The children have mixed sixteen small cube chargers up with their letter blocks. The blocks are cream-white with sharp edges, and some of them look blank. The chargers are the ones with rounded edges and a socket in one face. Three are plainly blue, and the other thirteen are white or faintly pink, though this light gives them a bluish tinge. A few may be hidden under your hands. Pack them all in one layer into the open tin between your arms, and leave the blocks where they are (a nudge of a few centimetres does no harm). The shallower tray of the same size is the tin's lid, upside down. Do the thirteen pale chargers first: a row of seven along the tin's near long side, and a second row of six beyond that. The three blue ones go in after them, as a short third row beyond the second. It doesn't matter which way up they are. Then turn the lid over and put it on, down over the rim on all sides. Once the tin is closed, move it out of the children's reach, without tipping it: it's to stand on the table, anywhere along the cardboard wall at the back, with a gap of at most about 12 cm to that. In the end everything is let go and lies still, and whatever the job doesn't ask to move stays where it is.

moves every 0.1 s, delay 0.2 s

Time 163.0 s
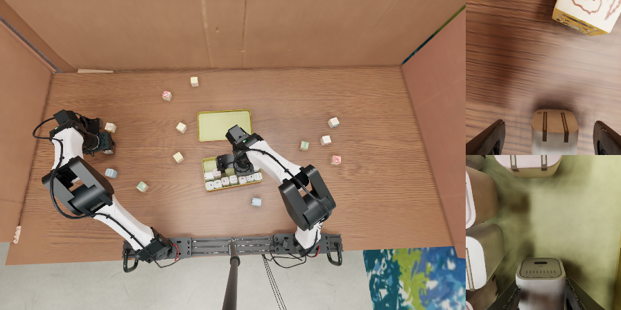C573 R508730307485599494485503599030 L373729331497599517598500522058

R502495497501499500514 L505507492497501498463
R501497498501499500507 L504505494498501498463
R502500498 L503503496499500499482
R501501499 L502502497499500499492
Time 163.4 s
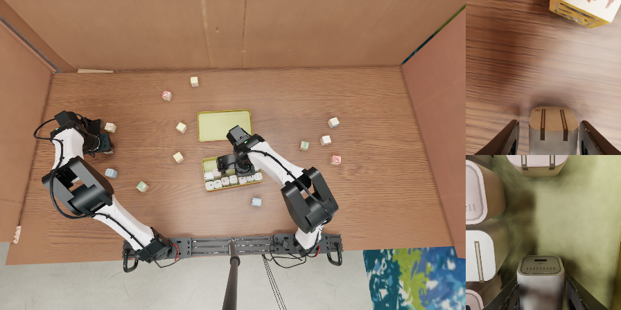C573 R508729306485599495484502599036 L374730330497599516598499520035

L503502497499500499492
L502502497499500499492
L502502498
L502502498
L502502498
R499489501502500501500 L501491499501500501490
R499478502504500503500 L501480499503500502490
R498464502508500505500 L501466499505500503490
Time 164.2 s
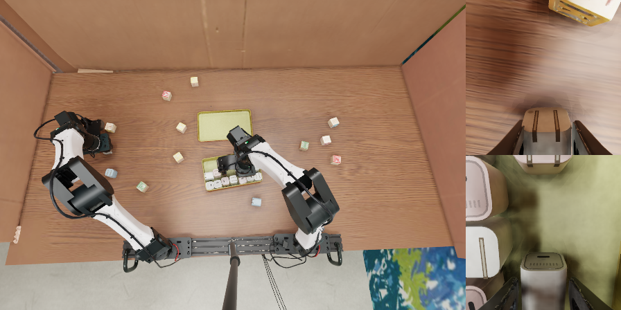C573 R508729306485599496483502599036 L374731330498599516598499520030

R498456502509500506500 L500452501507500505490
R503460500505508504528 L509442504508508505490
R507468499500516501528 L519436505508516506490
R511479501498520500513 L531448505508520505490
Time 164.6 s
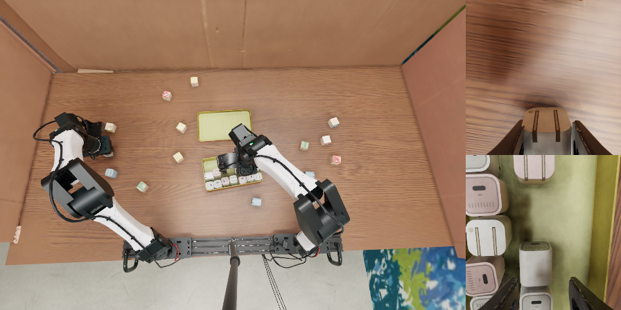C573 R508718306480598503484493598044 L376728326499599513598498520030

R513483506499522500500 L540464506507520504490
R516485506500522500500 L548475505506520502490
R512489505500517500500 L535478507506515502490
R514493503499516500500 L532476508507514503490
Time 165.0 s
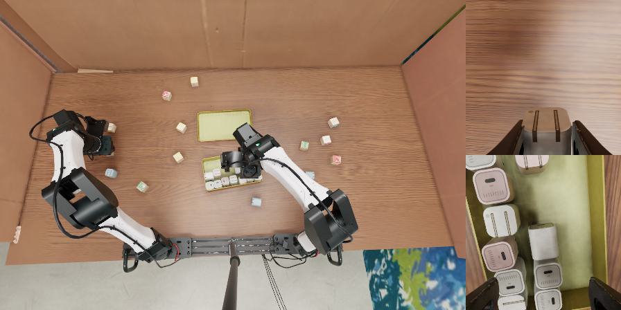C573 R512712305482598504499495600064 L385718323500599514600500504030

R519496500498517500500 L535475508508515503490
R524498498497519499500 L542475507508517503490
R519499497497515499500 L532476510508513503490
R518500497497515499500 L531477510509513502490
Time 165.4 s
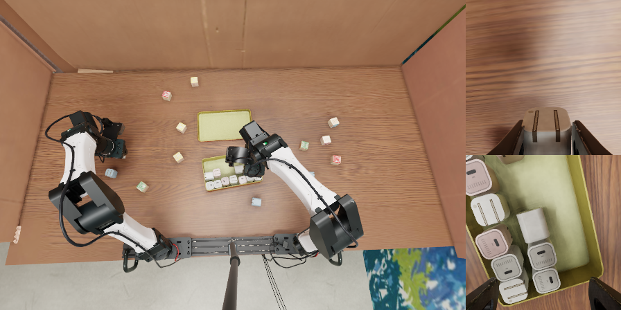C573 R517710306483598507514495599064 L397718320503599512599498489030

R521501496497516499500 L535478508508514502490
R525500495496519499500 L543478506508516502490
R519500496497515499500 L534477509508513502490
R518500497497515499500 L533478508508512501490
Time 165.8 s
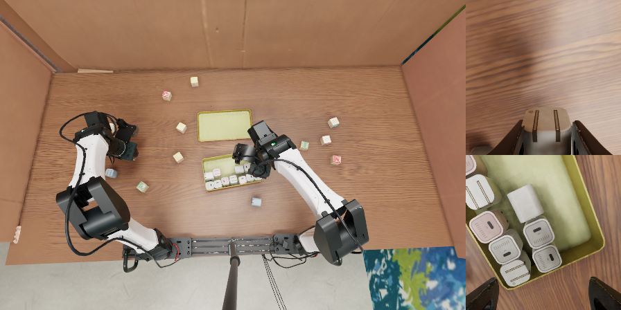C573 R523709306484598508528497596064 L408718318505599511597498475030

R520501496497516499500 L536479507508513501490
R525501495496518499500 L544480504508516501490
R519500496497515499500 L534480507508513501490
R518500496497515499500 L534480507508512500490
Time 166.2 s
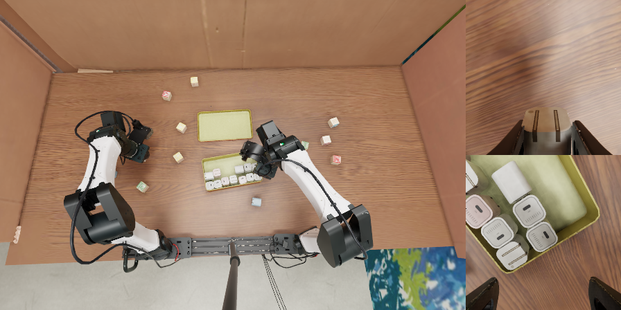C573 R529709305486599508541498591064 L420717317507599510593498462030

R520501496497516499500 L537481506508513500490
R524501495496518499500 L545481504507516500490
R518501496497514499500 L535480507508512500490
R518501496497515499500 L535481506507512499490
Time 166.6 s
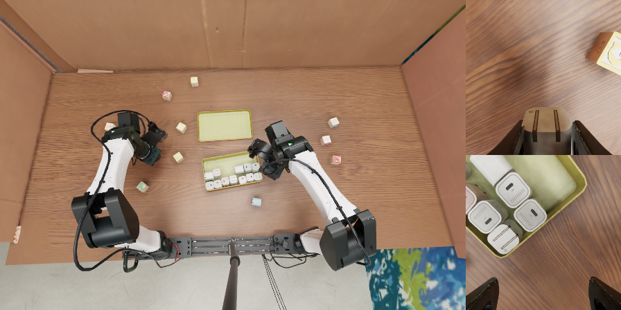C573 R535709305488599508551500586064 L429716315508599509587498452030

R520501495496516499500 L539482503507513499490
R524500495496518499500 L546482501506515499490
R518500496497514499500 L536481502506512499490
R518501496497515499500 L535481502506511499490
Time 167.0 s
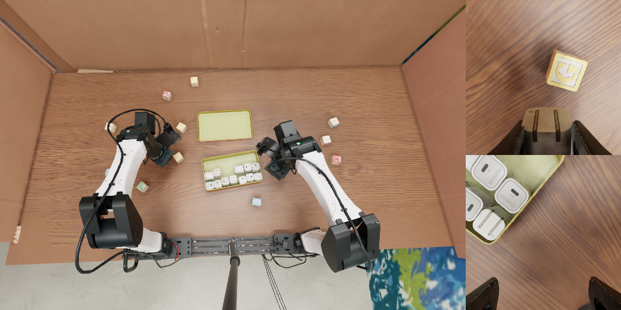C573 R542708304490599507565501576064 L442716314509599508578498438030

R520501495497516499500 L539481501506513499490
R524501494496518499500 L547481500506515498490
R517501495497514499500 L536481503507511498490
R517501495497514499500 L535481503507511498490
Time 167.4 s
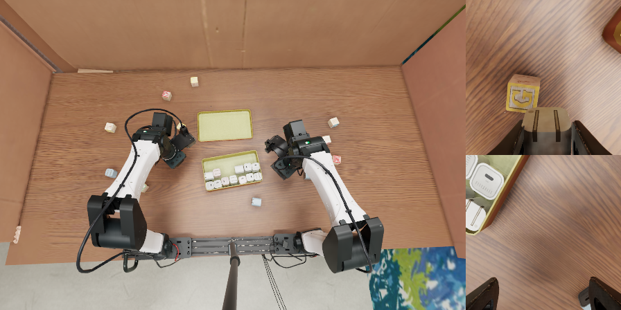C573 R548708303491599506575502567064 L453716312510599506569498427030

R519501495497516499500 L540480503506512498490
R524500494496518499500 L548480502506515498490
R518501495497514499500 L538480506507511497490
R518501496497514499500 L538481508507511497490
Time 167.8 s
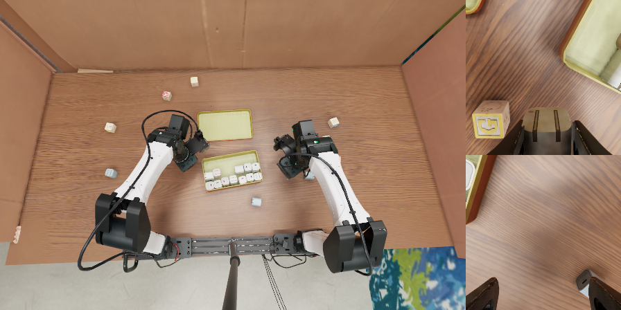C573 R554708303493600506583503556064 L464715309511599504558497419030

R519500496497516499500 L543483506505512497490
R523500495497518499500 L551483505505515497490
R517500497498514499500 L540485506505511497490
R518500497497515499500 L540487505504512497490
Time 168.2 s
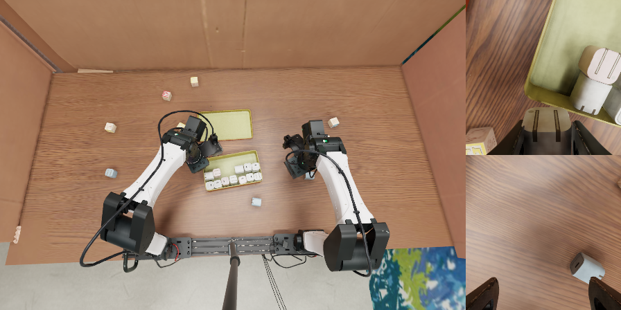C573 R560708302494600504590503543064 L475714307512599503547498412030

R520500496497517499500 L544488504504514497490
R523500497497518498500 L548490503504516496490
R522502498497519498500 L542496501504515496490
R520504498497519498500 L535499501504513496490
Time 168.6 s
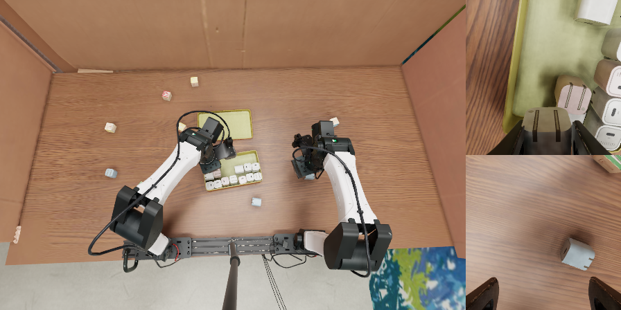C573 R566708301496600502595504530064 L486715306512599501534497406030

R518505499497518499500 L530501501503512496490
R514506499496514499500 L527498504504509495490
R511509499496513499500 L521494506504506495490
R510511499496512499500 L518490507504504495490
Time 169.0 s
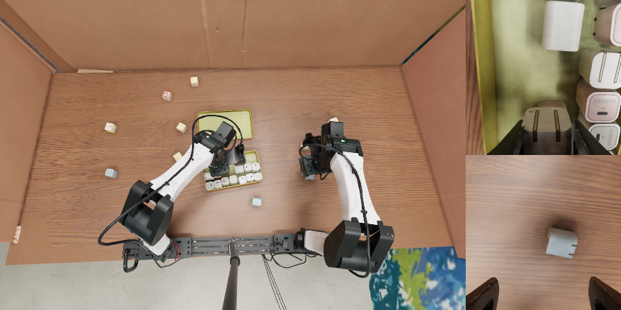C573 R572708300497600502599502514064 L492718303511599498522495403030

R509511498496512499500 L516489507504503495490
R509512498497511500500 L516489507504502495490
R509513498497510500500 L516489507504502495490
R508514498496510500500 L516489507504502495490
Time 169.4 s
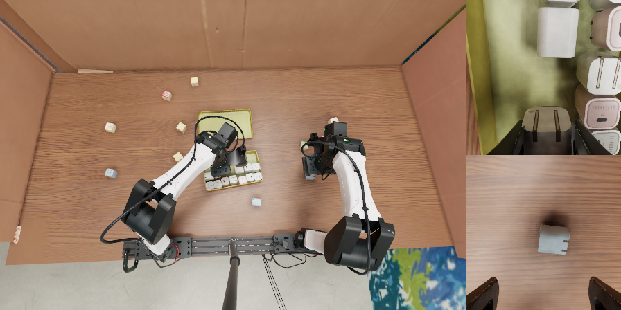C573 R574709300498600500600502504064 L493719303511599498520495402030

R507514498496510500500 L514489507504502495490
R505512498496508499500 L510491506503501497490
R504509498497506499500 L505495503
R503507498497504500500 L502497502
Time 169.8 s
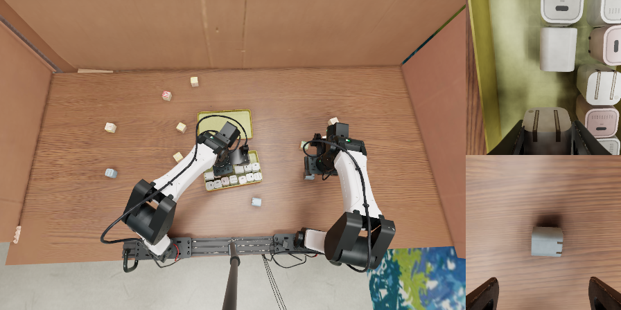C573 R576711299498600499600502497064 L496718304514599500518497402030

R502507499498503500500
R502507499498503500500
R502507499497503500500
R502506498498502500500
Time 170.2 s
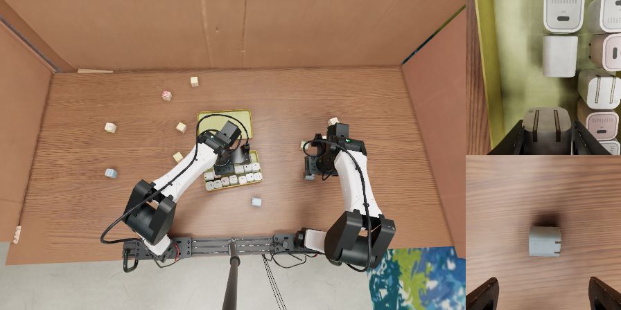C573 R577712299498600499600502495064 L497717304515599501518498402030

R502503499
hold
hold
hold
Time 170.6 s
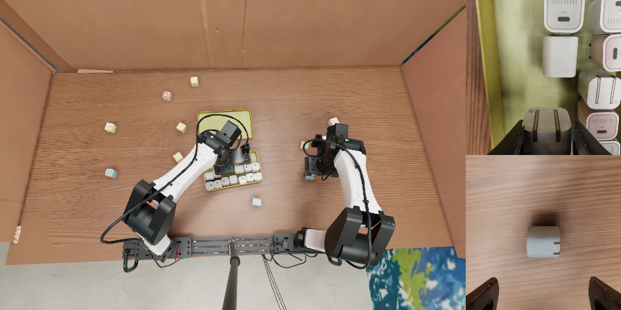C573 R577714299498600497600502493064 L497717305515599501518498402030

L502505499
L504511498
L503511498
L499511495
L496511494497499502490
L496510494497499502490
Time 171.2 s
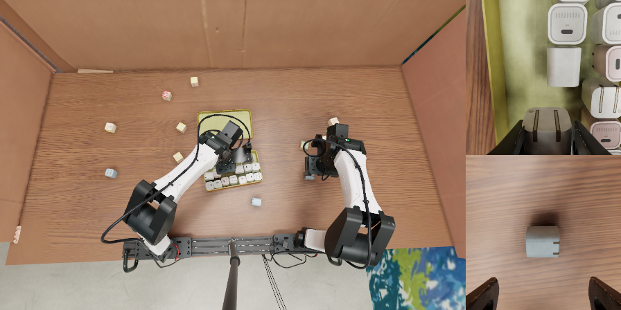C573 R577714299498600497600502493064 L499717306516599503517500401030

L496510494497499502490
L496510494498499502490
L496517494
L497522495
R500515500 L498522497
R500530499 L498519497
